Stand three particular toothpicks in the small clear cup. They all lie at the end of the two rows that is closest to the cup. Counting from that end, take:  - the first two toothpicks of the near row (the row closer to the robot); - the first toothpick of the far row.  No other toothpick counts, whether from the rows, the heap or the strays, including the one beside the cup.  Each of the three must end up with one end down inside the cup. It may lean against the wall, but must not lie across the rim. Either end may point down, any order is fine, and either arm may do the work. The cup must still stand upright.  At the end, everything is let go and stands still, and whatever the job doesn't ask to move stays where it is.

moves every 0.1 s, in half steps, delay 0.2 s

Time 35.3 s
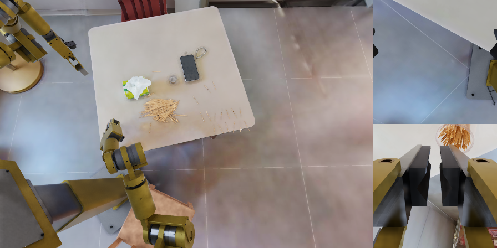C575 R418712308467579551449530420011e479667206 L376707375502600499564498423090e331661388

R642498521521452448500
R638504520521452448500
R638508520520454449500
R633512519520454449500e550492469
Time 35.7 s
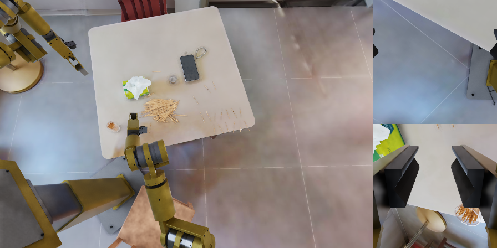C575 R444711312478581554499555416029e494658204 L376707375502600499564498423090e331661388

R632516518520452449500e547500463
R628520515520452449500
R630524514520454449500
R628530512519454451500
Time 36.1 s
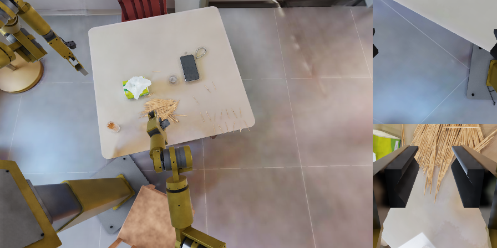C575 R471713317487579560551557436029e505656198 L376707375502600499564498423090e331661388

R625534513519454451500
R622542510520454452500
R619546508519454454500
R606548505514462460500
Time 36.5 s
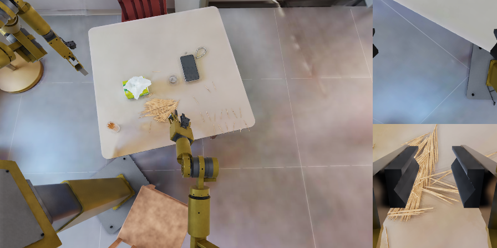C575 R495718321492572569589537472029e512656189 L376707375502600499564498423090e331661388

R587544506512468466500
R563538504511476473500e483528499
R547534502509482482500e480526502
R528526500506488489500
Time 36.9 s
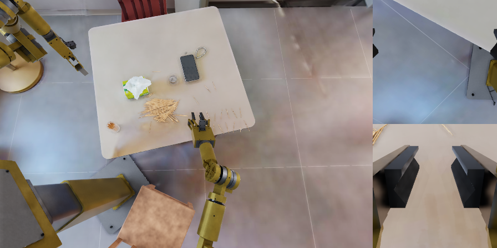C575 R517726322492566574600508503029e514660185 L376707375502600499564498423090e331661388

R517518501502494494500
R506508502
hold
hold
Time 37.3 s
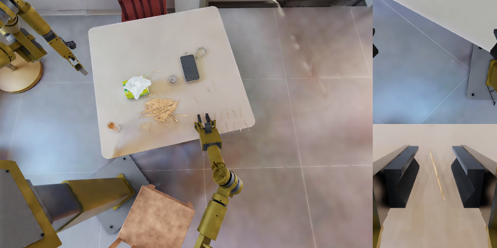C575 R523731322491564576599499512029e511663185 L376707375502600499564498423090e331661388

hold
hold
R499502502502500501470
R499504504502500501470
R498512509499500502482
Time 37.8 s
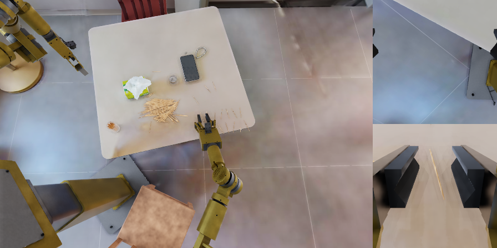C575 R523731323491564576599499512023e511663186 L376707375502600499564498423090e331661388

R497516510
R495516509
R496516505
R498512503
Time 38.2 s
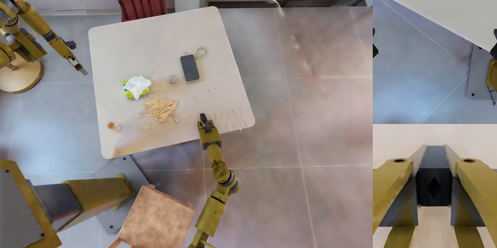C575 R523734324491565576599500512000e509663188 L376707375502600499564498423090e331661388

R499508502
hold
hold
hold
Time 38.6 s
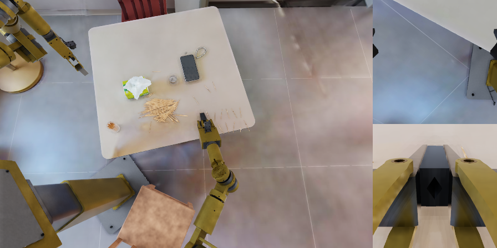C575 R522735325491564576599500512000e507664190 L376707375502600499564498423090e331661388

hold
R499502494
R502504491500502500500
R506506479500504500500
R506506469500504500500
R513506454498506499500
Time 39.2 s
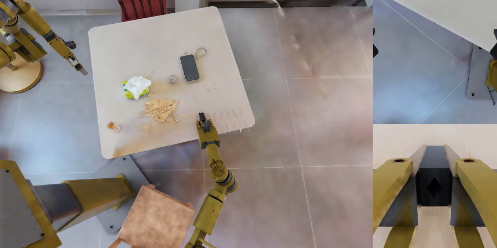C575 R521735325491563577599500511000e508665188 L376707375502600499564498423090e331661388

R515506446498508499500
R519508441500508497500
R520508437498508499500
R519506438498508499500
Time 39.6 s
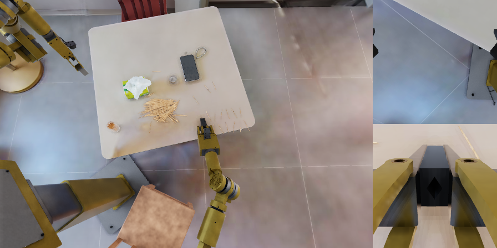C575 R523735316495563577600501506000e513668177 L376707375502600499564498423090e331661388

R519504441500506497500
R516506451498506499500
R512506459
R506502474
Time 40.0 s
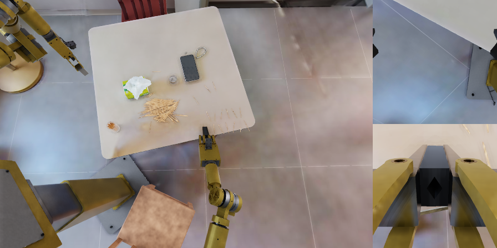C575 R526735305499563578600501501000e518668165 L376707375502600499564498423090e331661388

R508504483500502500500
R505490491
R501478496
R501476498500486497522
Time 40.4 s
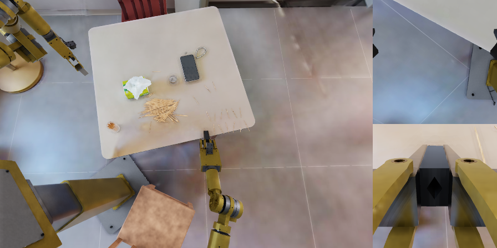C575 R527735301500563577600501499000e520668160 L376707375502600499564498423090e331661388

R502478501500472497522
R507484501500472500518
R506488502502472501500
R502492504500486503500
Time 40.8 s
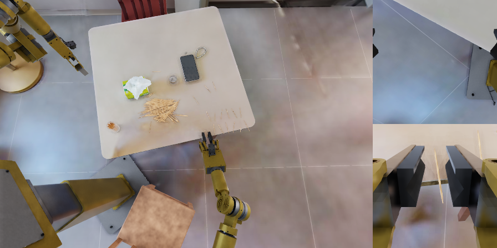C575 R527732299491565576599499513019e521666161 L376707375502600499564498423090e331661388

R502494507
R500496503
hold
hold
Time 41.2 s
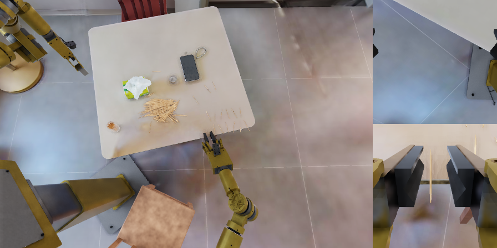C575 R529732299484565575598500521020e521665164 L376707375502600499564498423090e331661388

hold
R501500493
R501500486
R503506474501498498500
R506512467
R506524467
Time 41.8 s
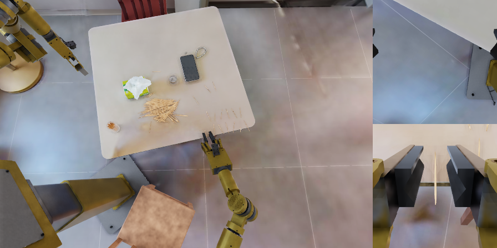C575 R527731298483564575597500522020e521665163 L376707375502600499564498423090e331661388

R504528472500498500500
R501530483
R502530491
R500522497
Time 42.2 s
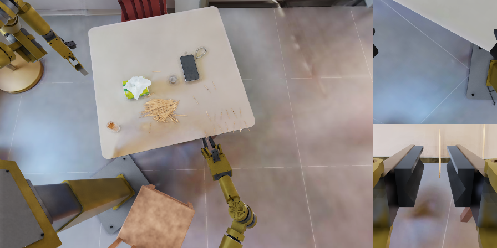C575 R528735292482564575597499524020e521667158 L376707375502600499564498423090e331661388

R497514500
R499504502
R499502502
hold
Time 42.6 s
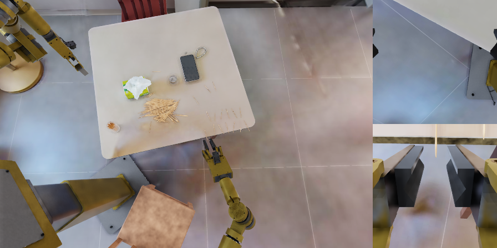C575 R529739291483564575597499524020e520669158 L376707375502600499564498423090e331661388

hold
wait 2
R500500500500500500479
R500500500500500500479
R498500499500500500489
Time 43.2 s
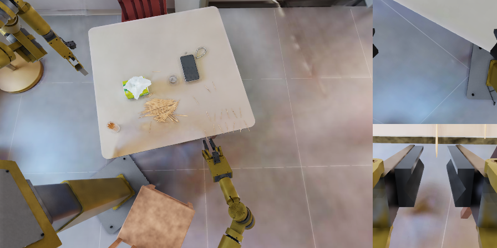C575 R529739291483564575597499524015e520669158 L376707375502600499564498423090e331661388

hold
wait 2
R502492497
R501484496
R502472497
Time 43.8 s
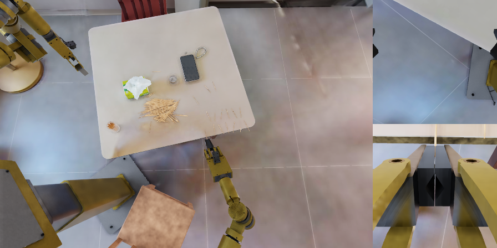C575 R529739291483564575597499523000e520669158 L376707375502600499564498423090e331661388

R503462500
R504474501
R503490500
hold
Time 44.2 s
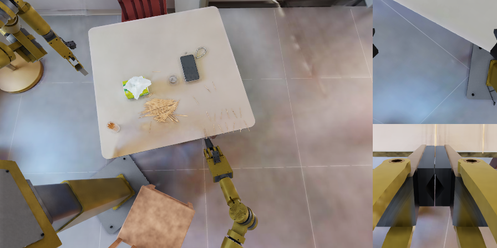C575 R528733291482564575597500523000e522667157 L376707375502600499564498423090e331661388

hold
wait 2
R496490505496504505500
R491480508494510511500
R471458518490524523500
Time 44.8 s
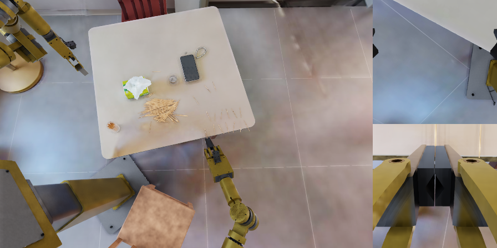C575 R528733291482564575597501523000e523666157 L376707375502600499564498423090e331661388

R448448520485534532500
R427440524483538535500
R446458516489526524500
R435456520489528527500
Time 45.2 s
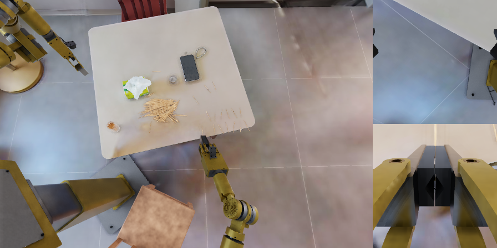C575 R521726294485568571597522499000e525661159 L376707375502600499564498423090e331661388

R449470513490524523500
R427460518488528528500
R397458518478548547500
R377450523479550549500
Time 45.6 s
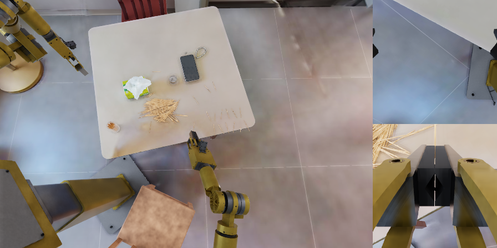C575 R509719296486572568588540475000e525656165 L376707375502600499564498423090e331661388

R373452522477550551500e461504581
R373458519477552551500e451510584
R367460520479552552500
R365468516476550553500
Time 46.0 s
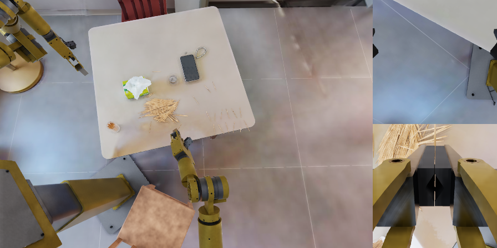C575 R487712298484579560548559435000e521655178 L376707375502600499564498423090e331661388

R366470514476552553500
R365472513476552553500
R366476508478552554500
R370482506477550551500e421538542
